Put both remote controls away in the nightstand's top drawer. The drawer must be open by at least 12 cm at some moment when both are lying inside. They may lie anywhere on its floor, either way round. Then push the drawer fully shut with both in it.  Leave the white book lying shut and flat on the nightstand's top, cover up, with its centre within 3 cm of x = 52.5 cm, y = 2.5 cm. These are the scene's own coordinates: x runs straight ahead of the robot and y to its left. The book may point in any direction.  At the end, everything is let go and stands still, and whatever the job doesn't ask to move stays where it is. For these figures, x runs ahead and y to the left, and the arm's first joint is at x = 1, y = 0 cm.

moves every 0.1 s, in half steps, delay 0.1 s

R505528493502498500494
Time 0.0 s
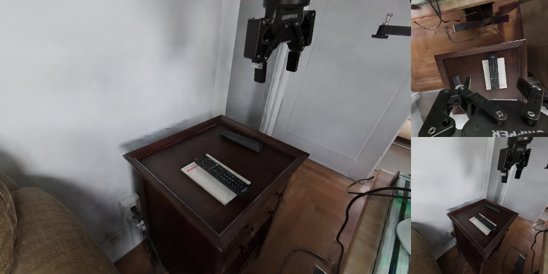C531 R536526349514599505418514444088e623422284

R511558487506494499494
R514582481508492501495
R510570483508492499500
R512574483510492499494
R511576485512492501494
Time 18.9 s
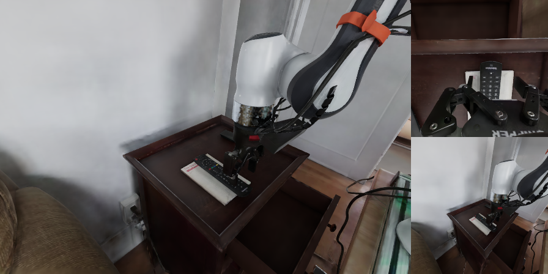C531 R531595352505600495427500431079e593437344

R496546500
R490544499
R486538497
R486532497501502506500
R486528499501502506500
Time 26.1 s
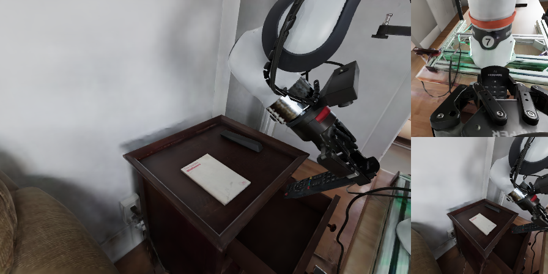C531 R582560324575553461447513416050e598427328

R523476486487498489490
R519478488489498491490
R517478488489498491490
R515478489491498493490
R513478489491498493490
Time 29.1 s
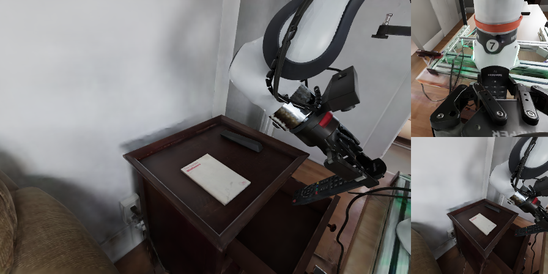C531 R585563324578549461451511414050e597430334

R482600498507504511490
R480602496507504511490
R478604498507502511490
R476596500507502511490
R470596505510502517490e476548548
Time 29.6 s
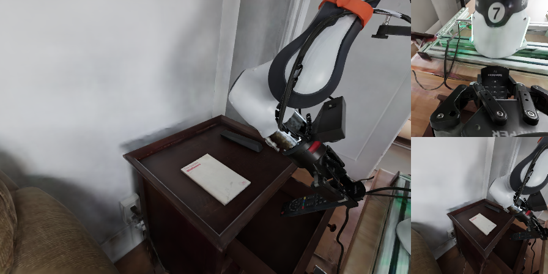C531 R584581325575555464451511414050e595440350

R465598509514502523490e479540536
R463594515517502527490
R460592520521502530490
R456592522521502534490
R460584520521500534490
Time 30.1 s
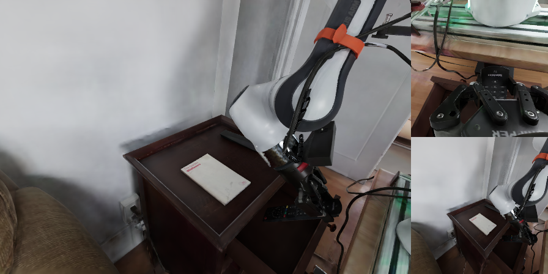C531 R580596329568566468450511414050e592447356

R457582518522504538490
R456582518524508544490
R467558507517508535490
R468548503515512537490
R462546506518514543490
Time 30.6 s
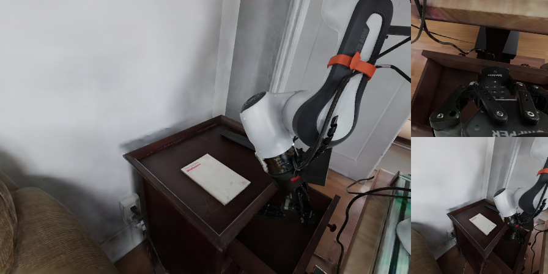C531 R574612336551583477445511417050e591452360

R460552506521516548490e488504499
R464554499521518552490
R469552489519516548490
R476534476512512539490
R473528470507510533490
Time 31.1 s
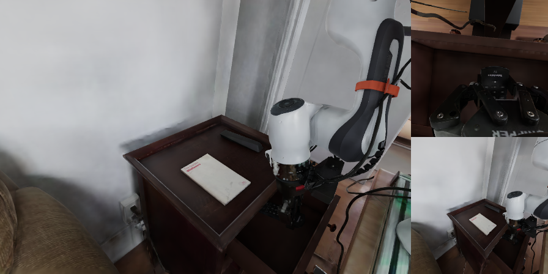C531 R571623341527596489438508422050e589455362

R469524473505510530490
R468514475500508524490
R469522473498508522490
R471526473496508522490
R473530472496508522490
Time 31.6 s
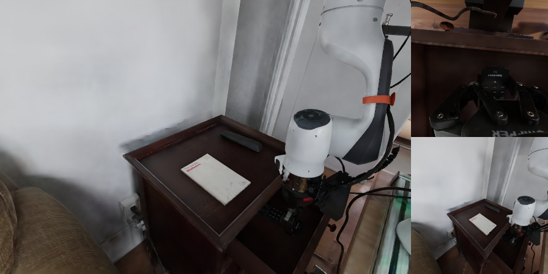C531 R571629341515599497436507423050e586462365

R475522472494508517490
R475518470493508515490
R473512470493506513490
R471510473495504511490
R473508472495504511490
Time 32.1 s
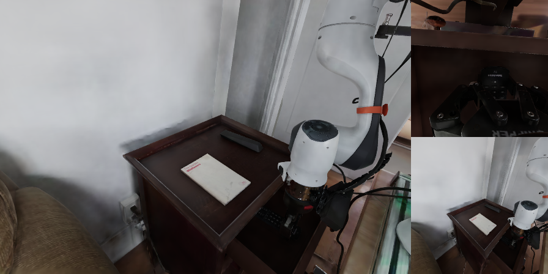C531 R571636341510599498434505425050e590469371

R473506472495504511490
R475506472493504511490
R477502472493504509490
R477498472493504509490
R477494472493504509490
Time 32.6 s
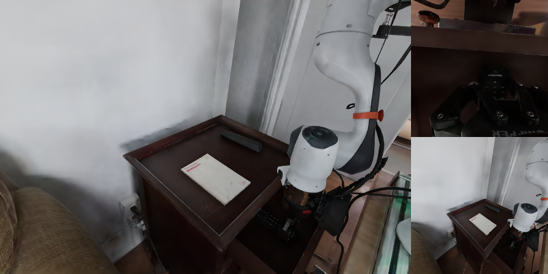C531 R571638341509600499434505425050e591472372

R477494472493502507490
R477494472493502507490
R477494472493502507490
R477494472493502507490
R477494472493502507490
R477494472493502507490
R477494472493502507490
R479494474493502507490
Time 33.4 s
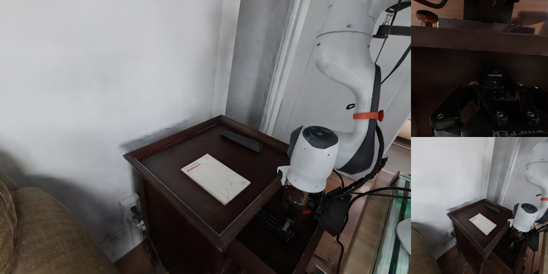C531 R570638340508600498434504425050e591472373

R486494481494502505490
R493494491
R497494494
R497494494
R497494494
R497494494
R498494496
R498494496
R500494496
R500494496
R500494496
R500494496
R500494496
R500494496
R500494498
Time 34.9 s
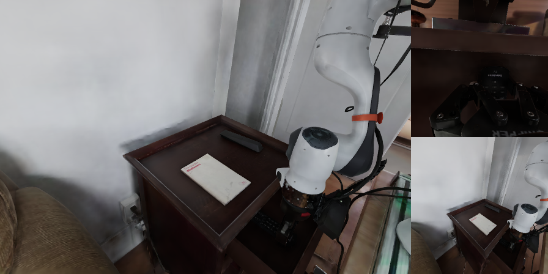C531 R568638337506600496433501425050e592473373

R500494500
R500496502
R502496502
R502496502
R502496502500500500516
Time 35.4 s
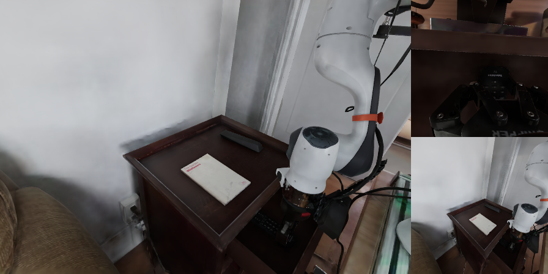C531 R568638337505600495433500426050e592473373

R502496502500500500516
R502496504500500500516
R502496504502500500510
R502498504
R502498504
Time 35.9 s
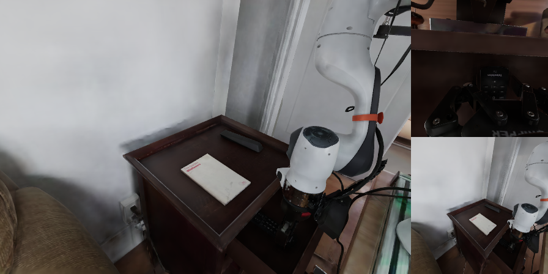C531 R568638337505600495433499426066e593473373

R502498504
R502498504
R502498504
R502498504
R502498504
R502498504
R504450502505502493500
R506402501511506487500
R508356501514506483500
R510326503516502478500
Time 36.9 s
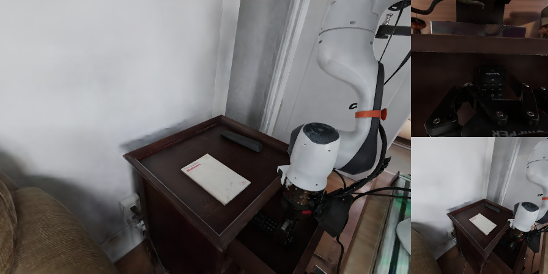C531 R568631336508600495430503429066e592465368

R509356505513498485500
R509350507511498487500
R509346507505498487500
R507344528501498490500
R501338550501494492500e572354276
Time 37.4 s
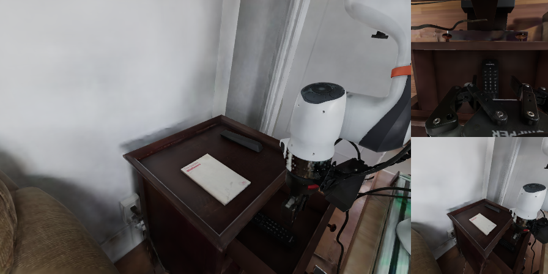C531 R567610337518598499430512430066e590442350

R499372576502492498500e564392327
R505406600502492500500e553430381
R513438613502490500500e540462434
R514468585502492500500
R503490576498494500500
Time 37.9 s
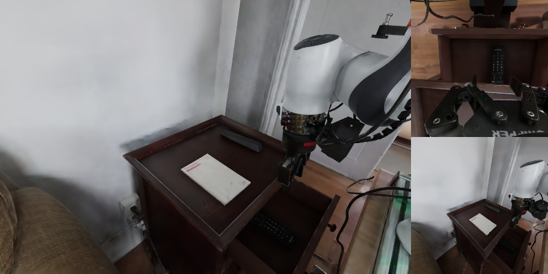C531 R565592352517598501432513428066e599427330

R491504577496494502500
R480508590494494503500
R481512576492496503500
R481518578490496503505
R480522582490496505505
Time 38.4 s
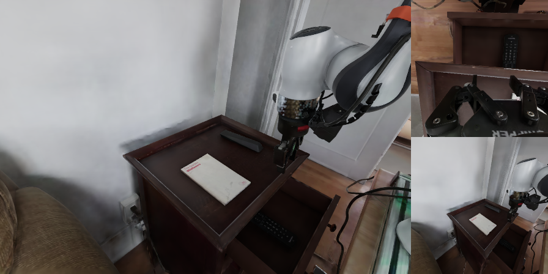C531 R564591366516599502434512426066e602428333

R478524592490494505500
R481522576490496505500
R479524580490496505500
R478524584490496505500
R477524595490494505500
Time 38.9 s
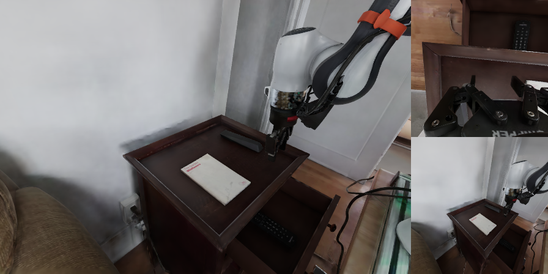C531 R561592380512599501436509424071e604432341

R481522578492496503500
R479524580492496505500
R478526582490496505500
R476524591490494505500
R479522578490496505500
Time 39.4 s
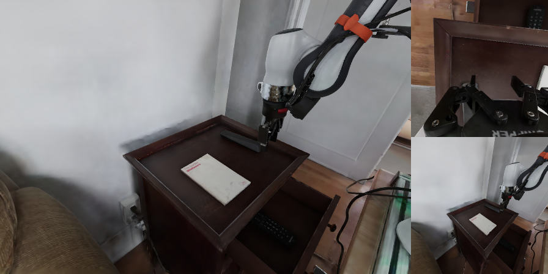C531 R559593395510600500437506422071e605437349

R479522572492496505500
R480522560492496505500
R481520554492496505500
R482518546492496505500
R484516540492496503500
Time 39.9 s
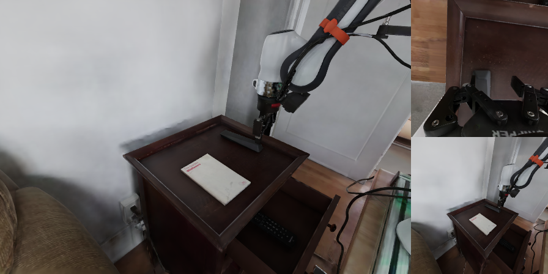C531 R557595406507600499439504421071e607442355

R485514534492496503500
R484514528492498503500
R484512526492498503500
R484512524492498503500
R484512524492498503500
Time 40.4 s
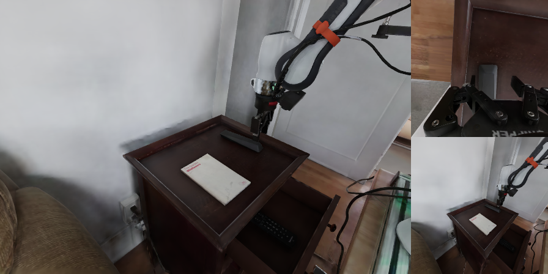C531 R557596411507600499439503421071e608444357

R486510519492498503500
R485510513492498503500
R487510507494498503500
R488508505494498503500
R488508503494498503500
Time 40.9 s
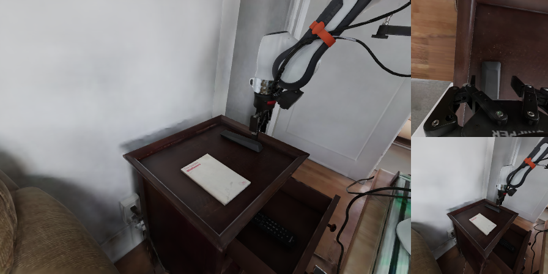C531 R556596413506600498439503421071e608445359

R488508503494498503500
R488508503494498503500
R488508503494498503500
R490506503
R494504503
R496502502
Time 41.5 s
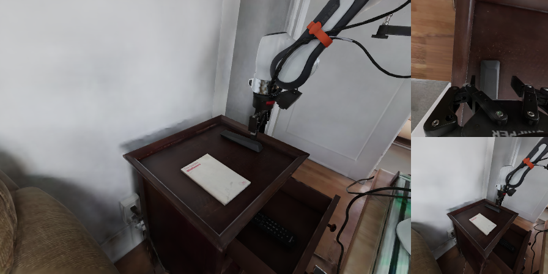C531 R555597413505600497440501420071e608446359

hold
hold
hold
hold
R500518500
R500532500
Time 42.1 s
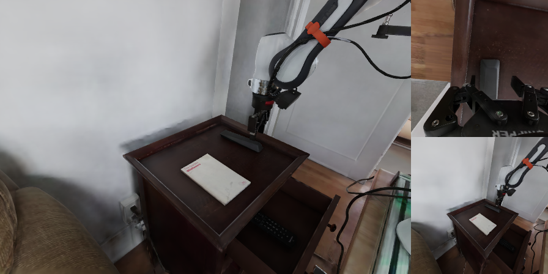C531 R555597413505600496440500420071e608447360

R502542502
R503546506502498498500
R503542510
R499536512506496499500
R497530512506498499500
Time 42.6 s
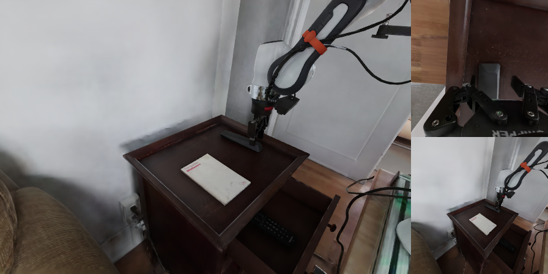C531 R555603412505600493440497420071e608451363

R497526514508498499500
R497526514508498499500
R497526512508498499500
R497520512508498501500
R497516512508500501500
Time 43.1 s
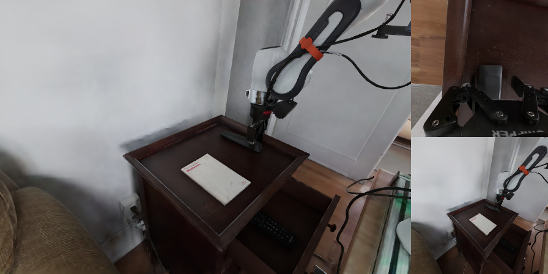C531 R555607412506599492441497419071e607453365

R497510512510500501500
R499508512510500501500
R499506512510500499500
R499506510508500499500
R499506510508500499500
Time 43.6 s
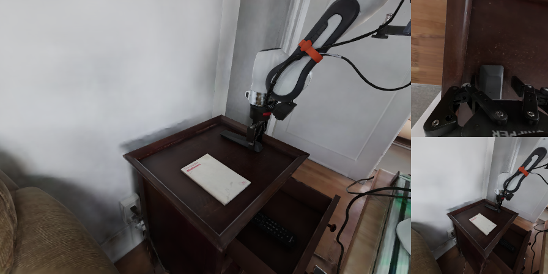C531 R555608412506600492441497419071e607454366

R499504510508500499500
R499504510508500499500
R499506510508500499500
R499506510508500499500
R499506510508500499500
R499506510508500499500
R499506510508500499500
R499504508508500501500
R498502504
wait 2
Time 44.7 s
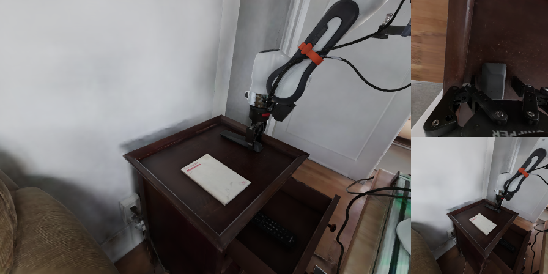C531 R555608414506600496442500419071e605455366

hold
R502500498
R502500496
R501500494
R501500494
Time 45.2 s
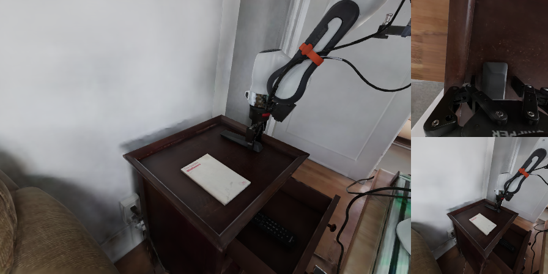C531 R555608414505600496441500419071e605455366

R501498494498500500460
R501498494498500500460
R501498494498500500460
R501498494498500500460
R501498494498500500460
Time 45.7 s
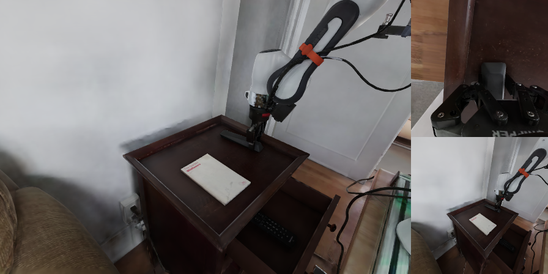C531 R555608414505600496441500419046e605455366

R501498494498500500460
R501498494498500500460
R501498494498500500460
R501498494
R501498494
R501498494
R501498494
R505454491
R509410489
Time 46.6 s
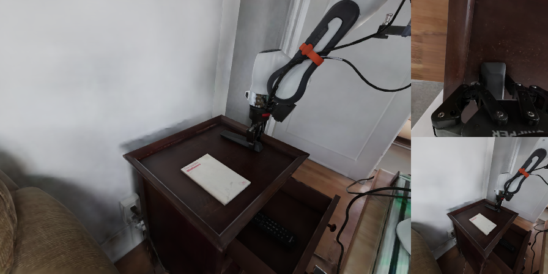C531 R554608413505600496441499419046e606452364

R525376470497500490490
R544354454494498480490
R556374434491496473490
R559400422491496469490
R560426416489496467490
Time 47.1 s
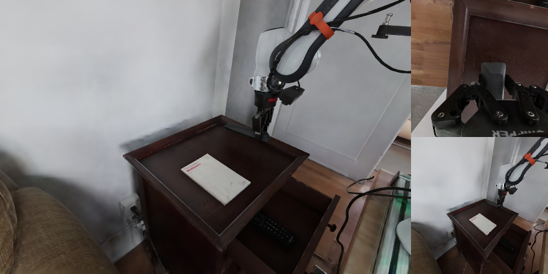C531 R559590405513599489441499419046e608442355

R558442416487498467490
R557450418487498467490
R553450423489498467490
R549448425489500467490
R547446425491500467490
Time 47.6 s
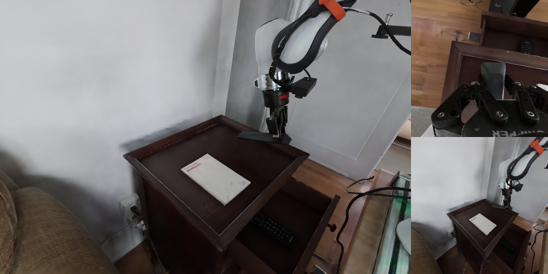C531 R569585389531593480443501418046e606435347

R547446425491500467490
R547446425491500467490
R547446425491500467490
R545446427491500467490
R545448427491500467490
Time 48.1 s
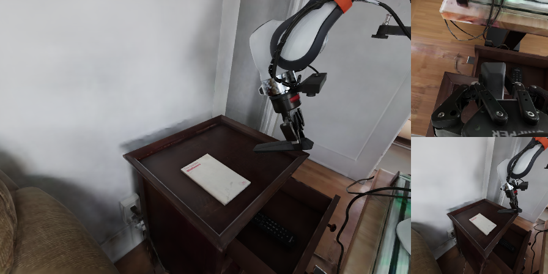C531 R578579373548583471445503417046e604432341

R545448427493500467490
R543448428493500467490
R543448428493500465490
R543448428491500465490
R540450432493500469490
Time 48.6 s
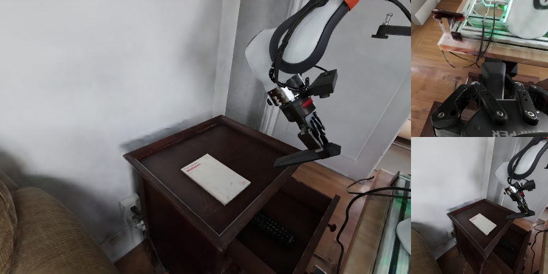C531 R587573357564568464447506415046e601431337

R528460453496502476490e481490472
R523462462498502478490
R521464470500500480490
R519466472500500482490
R518468478501502484490
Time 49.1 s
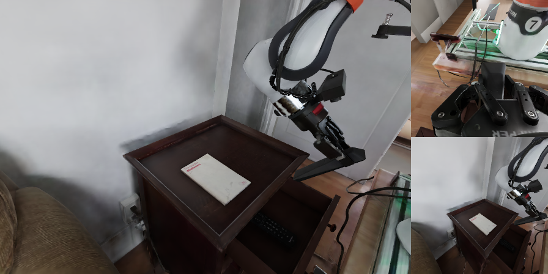C531 R593568346573556460449507415046e599430336

R514472483501502486490
R511474489503502488490
R509474491503502490490
R507476491503502490490
R507476491503502490490
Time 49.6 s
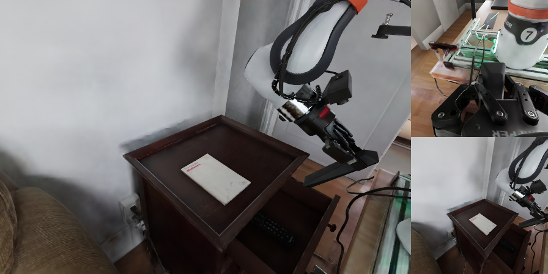C531 R596566341576550459449507414046e598430336

R507476493503502490490
R504478498505502489490
R500480502505502491490
R497482506505502493490
R497482506506502495490
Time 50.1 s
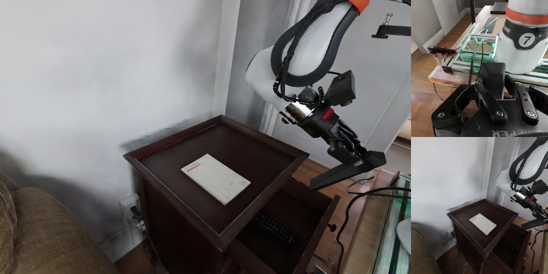C531 R597565339578547458449508414046e598430335

R497482508506502495490
R497482508506502495490
R497482508506500495490
R497482508506500495490
R497482508506500495490
R497482508506502495490
R497482508506502495490
R497484508506502495490
R497486508504502496490
R497488508
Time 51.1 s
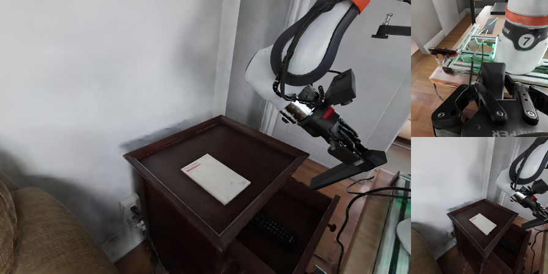C531 R597565339578547459449509414046e597430335

R497488508
R495490509
R495490509
R495490509
R495490509
R495490509
R495490509
R495492507
R496494504
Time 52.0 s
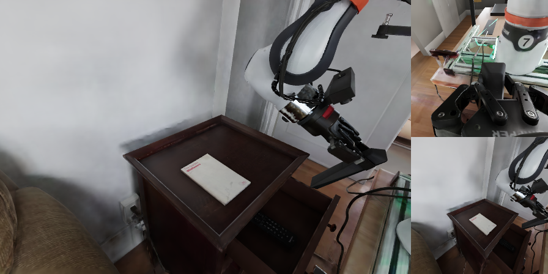C531 R597564340578546459449510415046e597430334

R498496504
R498498502
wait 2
R498530502504500504490
R498560502507498507490
R498574502507498509490
R502596502505496512490
